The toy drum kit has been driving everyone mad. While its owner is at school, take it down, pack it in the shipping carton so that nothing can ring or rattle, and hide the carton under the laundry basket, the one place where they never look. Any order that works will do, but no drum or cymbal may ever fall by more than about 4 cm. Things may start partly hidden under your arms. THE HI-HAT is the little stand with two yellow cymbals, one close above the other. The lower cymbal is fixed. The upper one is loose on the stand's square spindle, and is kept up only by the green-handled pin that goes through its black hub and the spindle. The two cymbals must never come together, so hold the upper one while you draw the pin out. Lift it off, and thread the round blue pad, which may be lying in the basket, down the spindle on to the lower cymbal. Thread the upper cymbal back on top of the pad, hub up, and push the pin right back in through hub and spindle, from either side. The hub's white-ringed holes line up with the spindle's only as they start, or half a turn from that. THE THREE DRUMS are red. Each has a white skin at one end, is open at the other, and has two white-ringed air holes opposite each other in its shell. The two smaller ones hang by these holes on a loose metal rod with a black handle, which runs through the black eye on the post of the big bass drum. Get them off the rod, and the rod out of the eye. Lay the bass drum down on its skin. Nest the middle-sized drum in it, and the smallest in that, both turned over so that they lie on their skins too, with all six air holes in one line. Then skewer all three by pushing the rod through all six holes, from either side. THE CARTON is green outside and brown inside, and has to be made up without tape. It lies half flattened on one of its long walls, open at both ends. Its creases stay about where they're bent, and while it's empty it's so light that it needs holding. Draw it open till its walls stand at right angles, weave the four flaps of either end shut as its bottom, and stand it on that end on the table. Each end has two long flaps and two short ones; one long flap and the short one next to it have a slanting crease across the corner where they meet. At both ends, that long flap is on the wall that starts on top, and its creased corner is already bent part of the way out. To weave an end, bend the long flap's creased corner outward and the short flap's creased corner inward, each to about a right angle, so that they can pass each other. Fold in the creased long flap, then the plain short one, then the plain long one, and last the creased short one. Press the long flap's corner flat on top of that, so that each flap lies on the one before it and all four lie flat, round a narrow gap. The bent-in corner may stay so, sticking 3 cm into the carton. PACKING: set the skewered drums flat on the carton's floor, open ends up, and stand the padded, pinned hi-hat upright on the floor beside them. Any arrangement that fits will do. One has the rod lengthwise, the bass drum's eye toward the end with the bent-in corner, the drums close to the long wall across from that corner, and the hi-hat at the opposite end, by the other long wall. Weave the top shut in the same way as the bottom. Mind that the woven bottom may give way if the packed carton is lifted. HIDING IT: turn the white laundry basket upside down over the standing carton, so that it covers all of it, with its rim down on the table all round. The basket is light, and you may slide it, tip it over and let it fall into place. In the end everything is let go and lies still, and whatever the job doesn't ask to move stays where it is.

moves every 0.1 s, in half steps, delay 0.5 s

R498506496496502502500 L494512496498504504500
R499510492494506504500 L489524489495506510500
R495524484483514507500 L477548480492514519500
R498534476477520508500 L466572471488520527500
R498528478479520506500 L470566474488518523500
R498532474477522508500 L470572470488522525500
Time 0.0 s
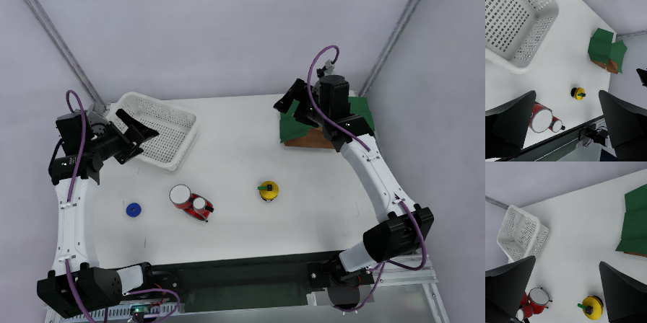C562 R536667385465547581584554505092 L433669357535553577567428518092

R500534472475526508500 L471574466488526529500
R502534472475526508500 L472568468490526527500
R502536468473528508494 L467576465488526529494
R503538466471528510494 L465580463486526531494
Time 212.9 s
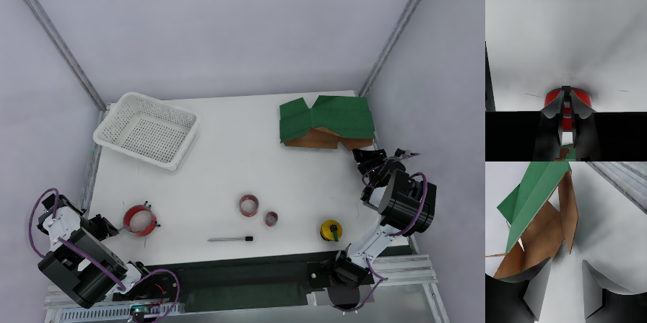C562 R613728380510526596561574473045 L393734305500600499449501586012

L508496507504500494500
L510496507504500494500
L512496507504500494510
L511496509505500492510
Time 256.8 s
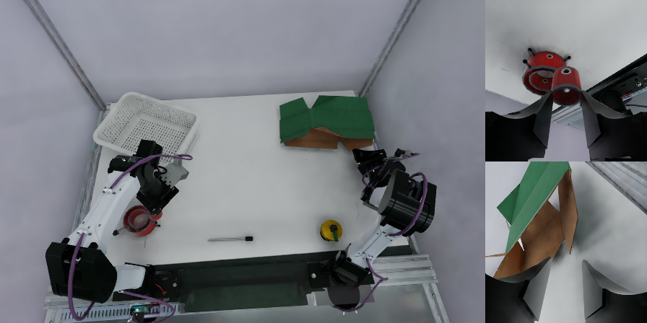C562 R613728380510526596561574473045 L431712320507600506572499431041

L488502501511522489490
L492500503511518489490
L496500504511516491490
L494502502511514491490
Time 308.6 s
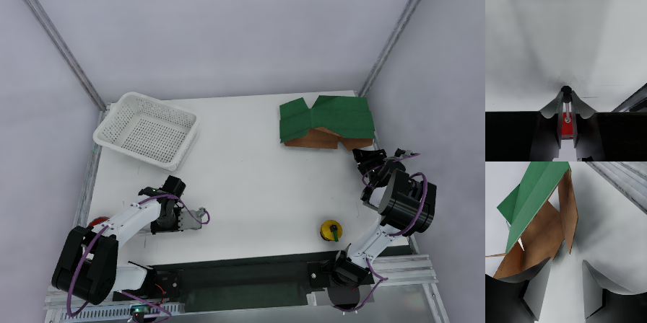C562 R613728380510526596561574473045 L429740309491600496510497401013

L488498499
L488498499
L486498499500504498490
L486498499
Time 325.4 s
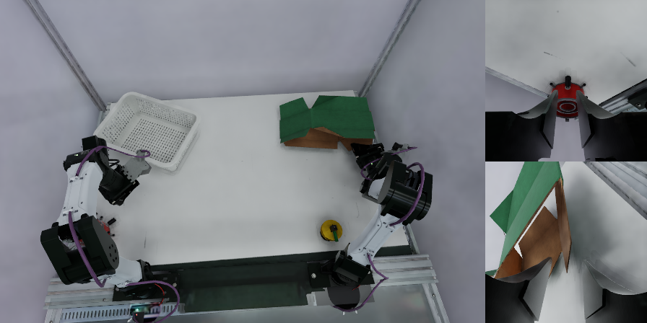C562 R614731389509527596558577473045 L402716329509599511568502427029

R499502508 L569452521515486483491
R499502508 L580444528519488481493
R501502508 L566450523517490483500
R502502506 L564448527519490483500
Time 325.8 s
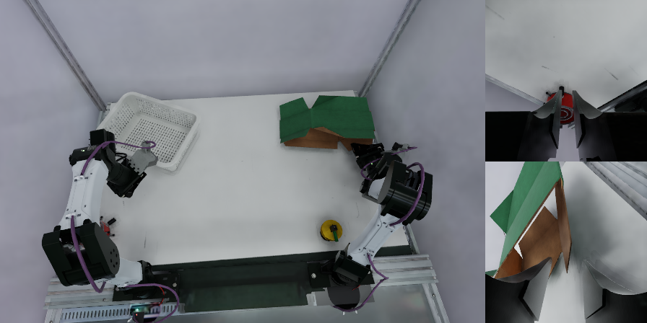C562 R614731389509527596558577473045 L412711334515597518571502430019

R502500504 L564446531521488484500
L577442540523488482500
L564448535521490484500
L558450533521490484492
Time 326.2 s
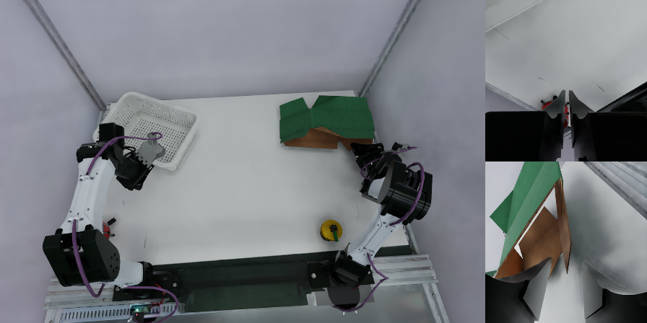C562 R614732389509527596558577473045 L421706338521595523574501433009

L548452530521490486492
L550452528521490486500
L548452528521492488500
L540454525521494488500
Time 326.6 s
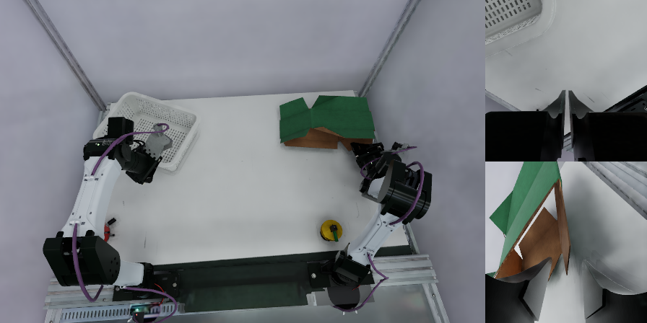C562 R614732390509527596558577473045 L430701342525592530576500436009

L531458520519494491500
L527462518517496491500
L525462516517496493500
L523462516517498493500
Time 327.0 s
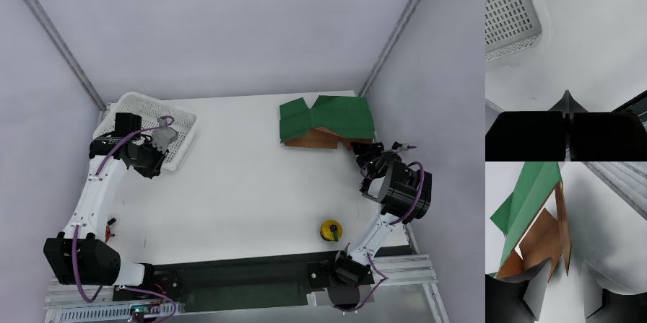C562 R614732390509526596558577473045 L437697345529589536579499439000

L523464516517498493500
L521464516517498493500
L521464516517498493500
L517466513514498495500
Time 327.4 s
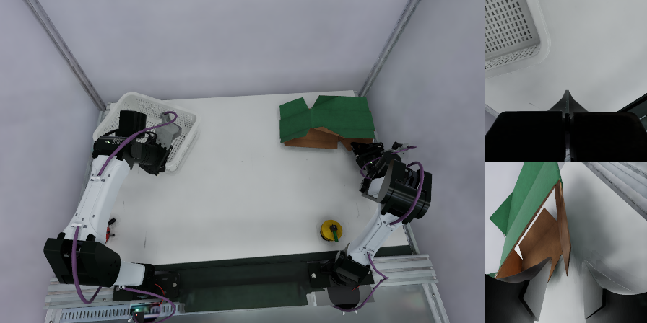C562 R614732390509526596558577473045 L441695348530587540581499441000

L513468511514498497500
L509470509512500497500
L507474509512500497500
L505474508512500499500
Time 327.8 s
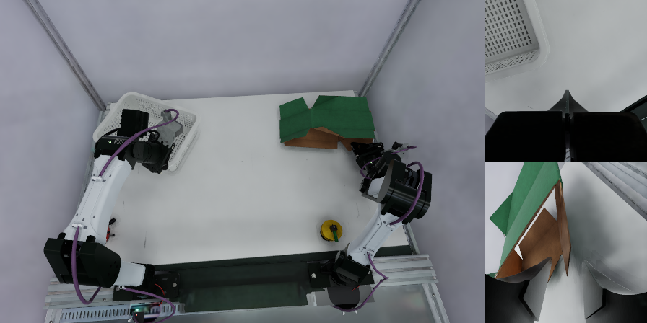C562 R614732390509526596558577473045 L443694349532585541581498442000

L506476506512500499500
L506476506512500499500
L506476506512500499500
L506476506512500499500
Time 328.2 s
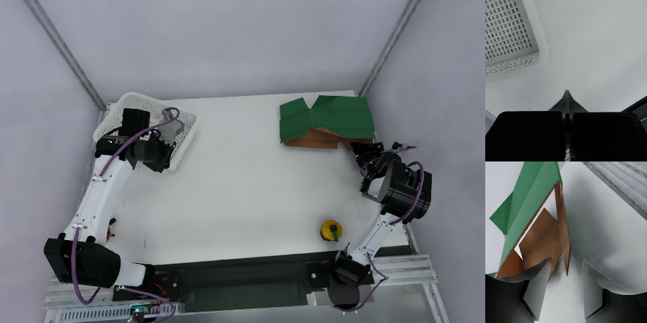C562 R614732390509526596558577473045 L444693349532584543582498442000

L506476506512500499500
L504478506510500499500
L502482504508500499500
L500492504
L500498504
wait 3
R500500500500500500460
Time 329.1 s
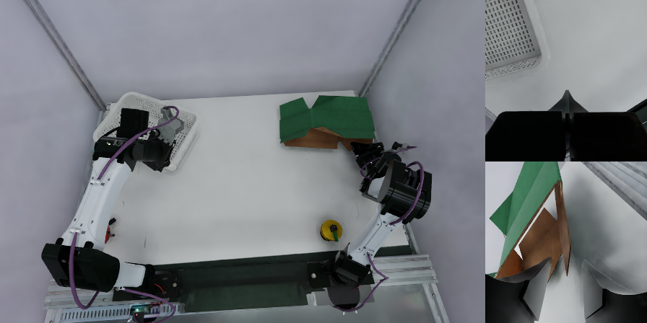C562 R614732390509526596558577473045 L445690350533582546581500442000

R500500500500500500460
R500500500500500500467
R500504498500500500495
R500510494
R503516492
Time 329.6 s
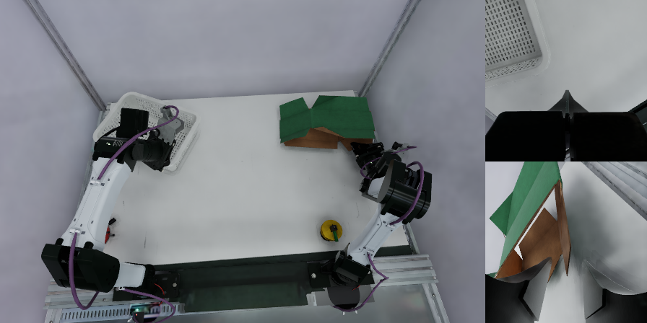C562 R614732390509526596558577473039 L445690350533582547581500442000

R503516492
R503516492
R503516492
R501516492
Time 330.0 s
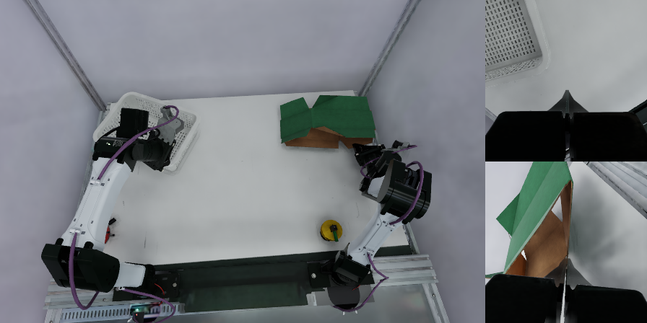C562 R614730391508524597558578476003 L445690350533582547581500442000

R501516492
R501516492
R501516492
R501516492
R499516492
R499516492
R499516492
R499516492
R501516492
R499516492
R499516492
R499516492
R499516492
R499516492494502500498
R499514492
R499516492494502500498
R501516492494502500498
R501516492494502500498
R503516492494502500498
R503516492494502500498
R503516492494502500498
R501516492494502500498
R501516492494502500498
R490512493496496500498
R483510493498492500498
R460508493500480500498
R438504491504468500498
R413504489506458498498
R389506485508446497498
R371506484510442495498
R367504482511438493498
R367502480511440491498 L500498500
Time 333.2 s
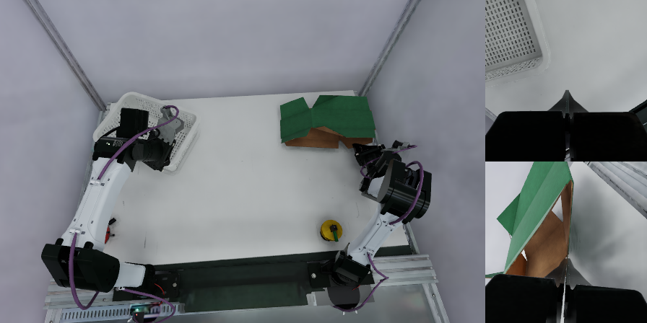C562 R613730391508523597558578477003 L445690350533582547581500442000

R369502478511442491498 L502498500
R399502478509456493498
R401500478509458491498 L518488503
R401498478507460488498 L534478507
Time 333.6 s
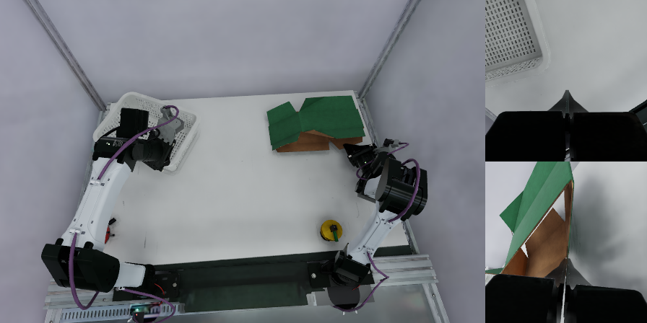C562 R602730391491519598562578490003 L445690350533582547581500442000

R417498482505466490498 L532480504
R415498479505466488498 L544478503494500504500
R423498478505468488498 L548478500490496505500
R419498478505470488498 L562468507490496505500
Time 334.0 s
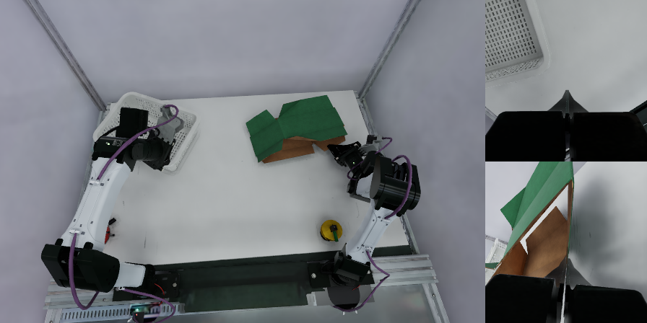C562 R587730391471515595564576507003 L445689351533581548581501442000

R409496477505466484498 L569478511490496505500
R406496475505466482498 L569492513490494505500
R412494473505468482498 L563504515487494507500
R418494474508470481498 L563522521487494507500
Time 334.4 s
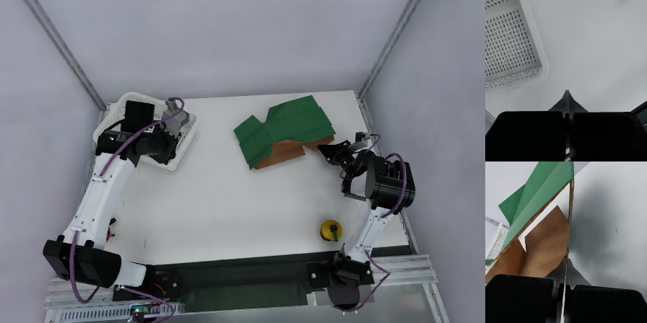C562 R577729390461514591566574517003 L452683354535579550581501441000

R424494474508472479498 L562532527491492507500
R426494472510474479498 L564540531494492506500
R444496476507480483498 L544532523496494506500
R448496476510482481498 L550526532500494504500
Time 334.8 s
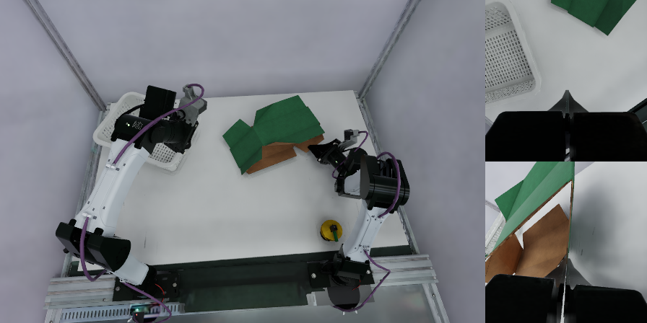C562 R567729390453513587568569526003 L464677358537579549580501440000

R452494476512484479498 L553520540502494502500
R446494474514482477498 L569522547504496502500
R452496476510484479498 L557524536
R454494474512486477498 L556530534
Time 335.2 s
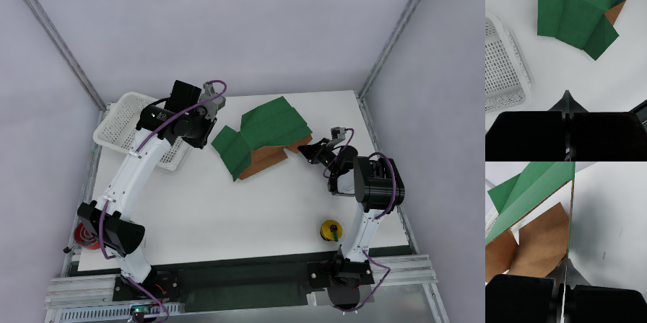C562 R556728388445514582570562536003 L476681363535582546580499440000

R458496475514488477498 L550528532500496504500
R458496473514488475498 L549520536502496504500
R464496477511488481498 L539524521500496506500
R466496475514488475498 L525526508495496508500
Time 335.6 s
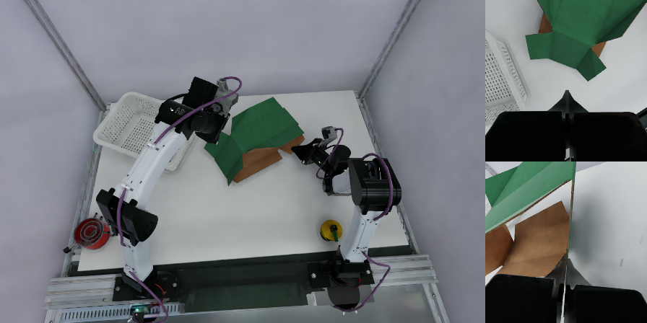C562 R550727387441513580572554544003 L485684369536581546581498441000

R466496473516490473498 L516524501495496508500
R466498473516490475498 L512516501497496508500
R468498471518490473498 L504516496497498508500
R474498474518492473498 L501516492495498508500
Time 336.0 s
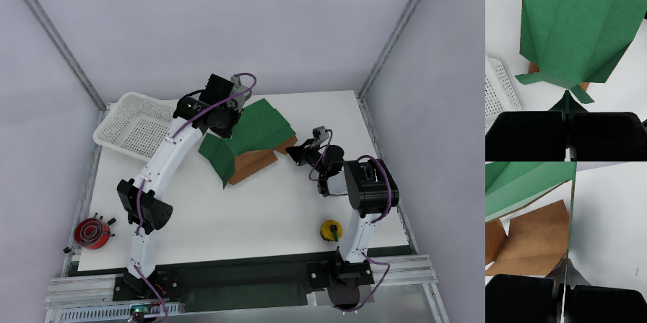C562 R544726386439513578575543550003 L494686376537580548581498441000

R478500474518494473498 L497516490495498508500
R480500472520494471498 L495514492495498508500
R480500472520496469498 L495514492495498508500
R484502475516496475498 L495516492495500508500
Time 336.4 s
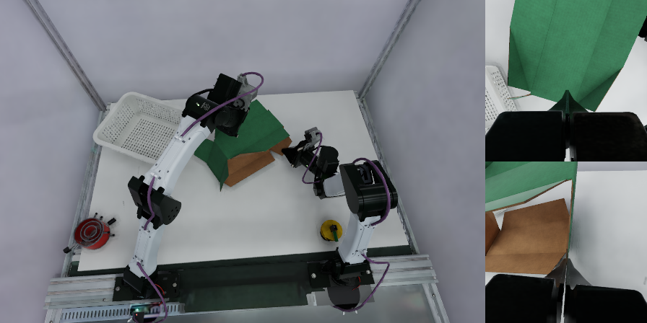C562 R540725384439513578577531555003 L498688378537579549581499441000

R486502477514496479498 L496516494495498508500
R490502479511496481498 L497516492495500508500
R491502481507496486498 L496516494495500508500
R493502483503494490498 L495516492495500508500
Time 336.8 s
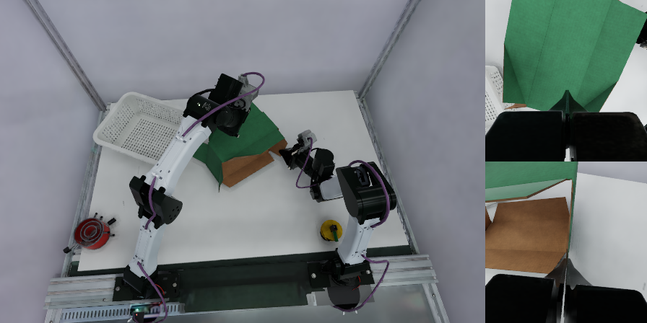C562 R537725382440513579580516558003 L498688378536580548581498442000

R495502486498494494498 L495516492497500508500
R495502486498496496498 L495516492497500508500
R495502486498496496498 L495516492497500508500
R495502486498496496498 L495514492497498508500
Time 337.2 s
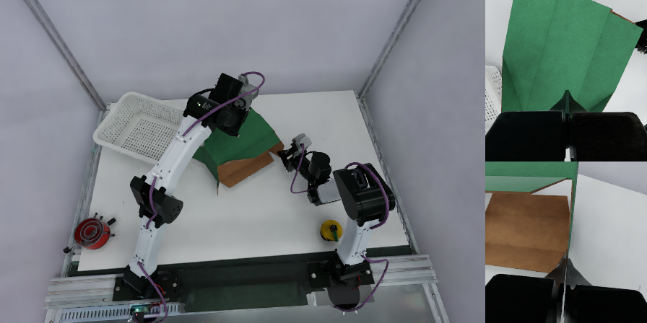C562 R535725381441512580580503559003 L498688378536580548581498442000

R495502486496496498498 L495514492497500508500
R497502486 L495514492497500508500
R497502486 L495514492498500506500
R495502486 L497514492497500508500
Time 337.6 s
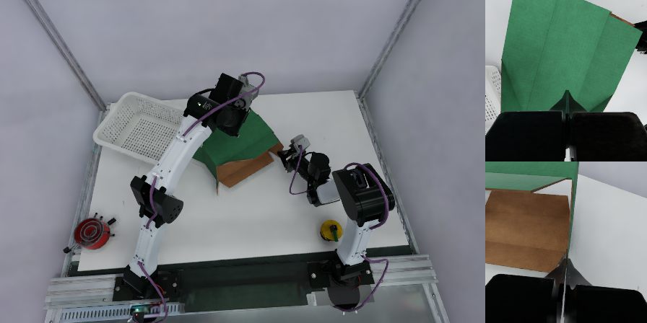C562 R535725381441512579580501560003 L498688378536580548581498442000

R495502486 L497514492497500508500
R497502486 L497512492498500506500
R495502486 L497512492498500506500
R495502486 L497512492498500506500
R497502486 L497510492498500506500
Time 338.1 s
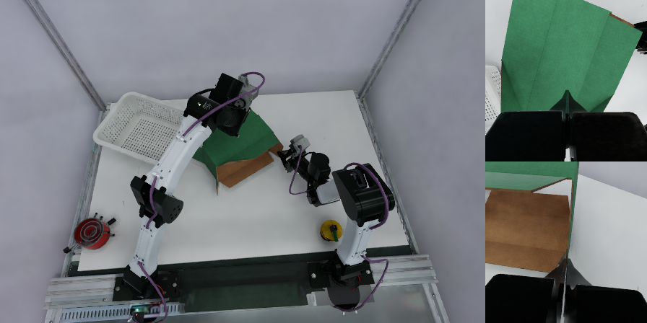C562 R535725381440512579580500560003 L498688378536580548581498442000

R497502486 L494510494498500506500
R495502486 L497512492498500506500
R495502486 L497510492498500506500
R497502486 L497512492498500506500
R495502486 L496510494498500506500
R495502486 L496510494498500506500
R497502486 L497510492498500506500
R495502486 L497510492498500506500
R495502486 L496510494498500506500
R497502486 L496510494498500506500
R497502486496494498498 L496510494498500506500
R497502486496490498498 L497510492498500506500
R499502486496484498498 L497510492498500506500
R501502486496478496498 L497510492498500506500
R499502486496470498498 L496510494498500506500
R501502488496466498498 L494510494498500506500
R499502488496466498498 L494510494
R497502490496466500498 L496510494
R495502490496472500498 L496510494
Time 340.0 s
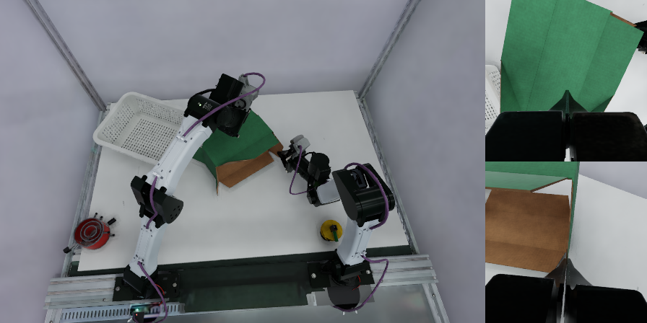C562 R535725380439512579579499561003 L498689378536580548581499442000

R493502489496474500498 L496510494
R491502487496480500498 L496510494
R491502487496484502498 L497510492
R489502487496486502498 L497510492
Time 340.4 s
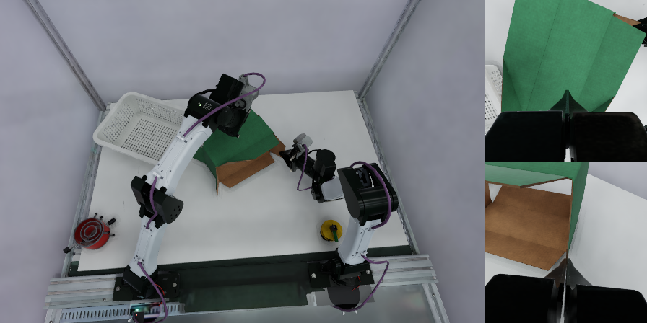C562 R537725380431513572572498569003 L498689378535580548581499442000

R491502489496488502498 L497510492
R491502489496488502498 L496510494
R491502489496490502498 L496510494
R491502489496490502498 L496510494
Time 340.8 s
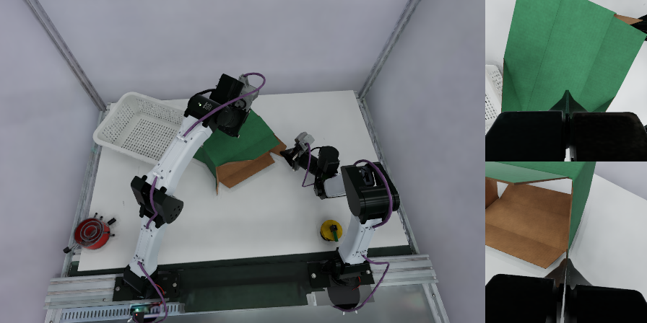C562 R537725380427513567567498574003 L498689378535580548581499442000

R491502489496490502498 L496510494
R491502489496490502498 L497510492
R491502489496490502498 L496510494
R491502489496490502498 L496510494
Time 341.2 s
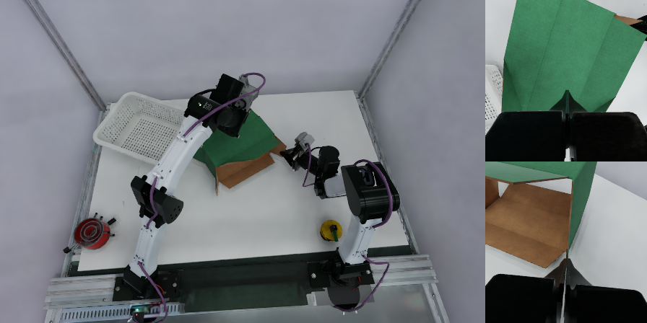C562 R537725380426513566567498575003 L498689378535580548581499442000

R491502491496490502498 L496510494
R492502493496492502498 L496510494
R496500496496496502498 L496510494
R498502496 L496510494
L496510494
L496510494
L496510494
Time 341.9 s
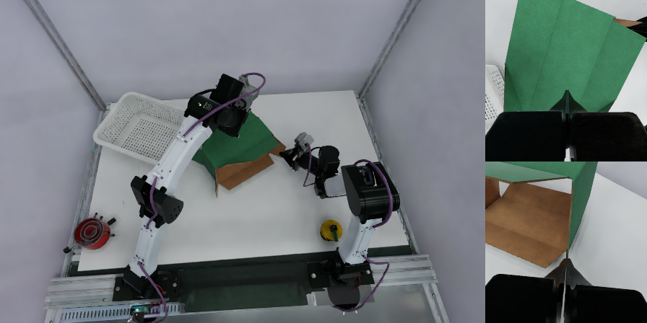C562 R536725379424513564564498577003 L498689378535580548581499442000

L496508494
L498508496
L496508496
L496508496
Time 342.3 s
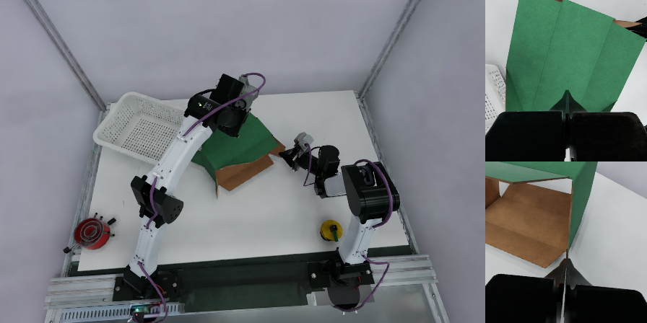C562 R536725379423513563563498577003 L498689378535581548581499442000

L498508496
L498508496
L498508496
L498522502498506502500
L497536508498512502500
L497554516500520502500
L498552528504528498500
L502532528508524495500
L500512530513518491500
L498498524513512491500
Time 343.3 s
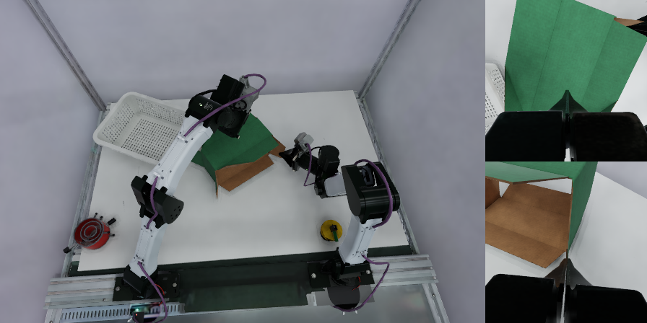C562 R536725379423513563563498578003 L498691377534582547581500442000

L499494516511508493500
L493504508504506496500
L490514503498504500500
R498500498500498498514 L484528495494504504500
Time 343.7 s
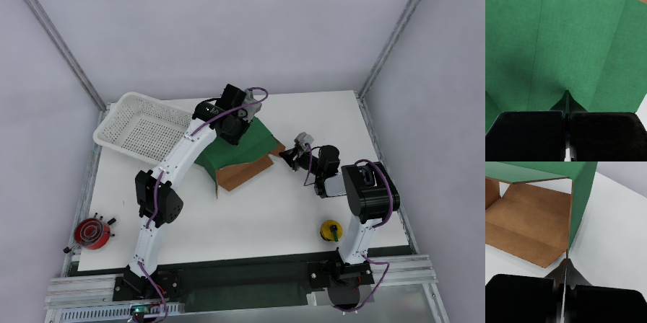C562 R536725379423513563563499577003 L498703378535585539576500435000

R500502498500498498508 L481540490487504507500
R500500500500498498520 L477552486483502509500
R501484508510502499511 L473564480479502512500
R503474512516502499516 L472568478477502512500
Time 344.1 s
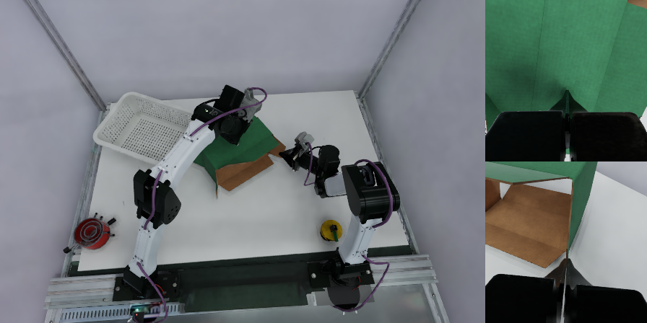C562 R536725379423513563564501577003 L499703379538583542574500433000

R505468516520504500507 L470574476477502514500
R518460505522504500505 L470574476477502514500
R531454494522504500500 L470574476477502514500
R542444473529504492500 L468574475475502516500
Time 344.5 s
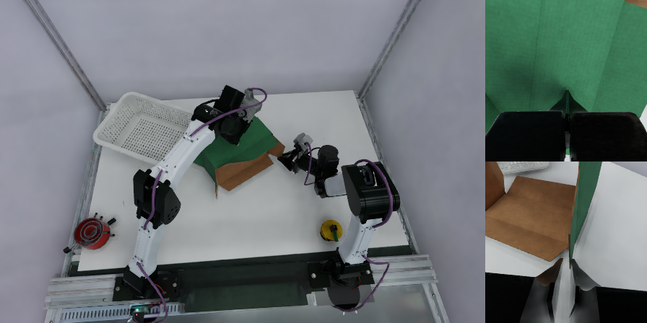C562 R536728377422519560562507578019 L499704379538583542574501432000

R547426461537504485500 L466574473475502516500
R528418452550504472500 L466574473475502516500
R510424449557502462500 L466574473475502516500
R500440450558504454500 L466574473475502516500
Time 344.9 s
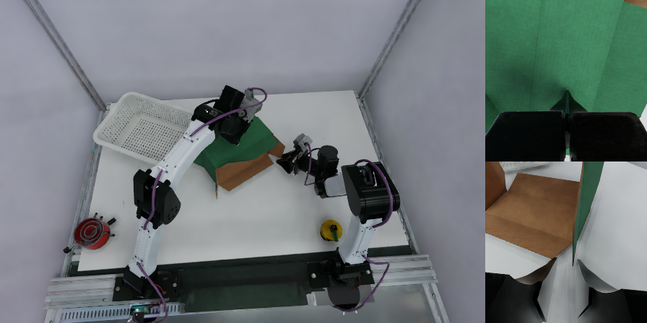C562 R536730375422520559562509578030 L499704380538582542573500432000

R496454454558508452500 L466574473475502516500
R499458458556512450500 L466574473475502516500
R505458460556514450500 L466574473475502516500
R509456463556516450500 L466574473475502516500
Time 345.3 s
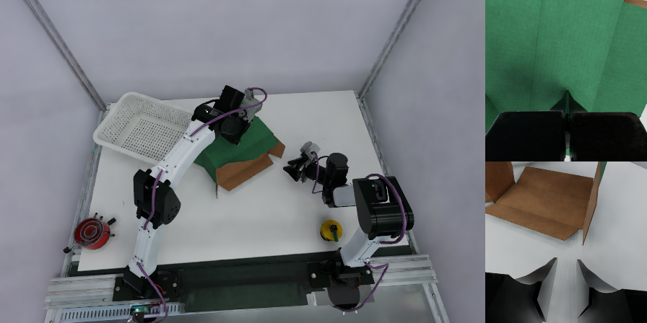C562 R541725366424521561563501578030 L499704380539582542573500432000

R511456463556518450500 L466574473475502516500
R511462461554520450493 L466574473475502516500
R513464461552520450493 L466574473475502516500
R515464465550524452491 L466574473475502516500
